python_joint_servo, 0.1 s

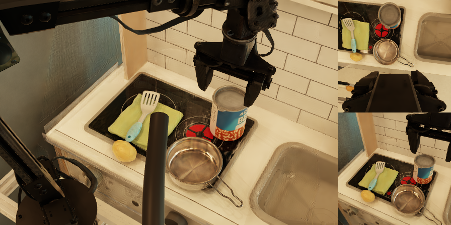R joints -28 -12 19 8 78 -39, 230 -106 225, 11 9 -99, 15 -99 -7, 50. Camera -148 -269 601, 57 39 -73, 56 -83 0
arm.servo_j([-0.487, -0.216, 0.333, 0.136, 1.370, -0.673])
arm.gripper.move(0.050)

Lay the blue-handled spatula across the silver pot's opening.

arm.servo_j([-0.449, -0.230, 0.372, 0.132, 1.338, -0.637])
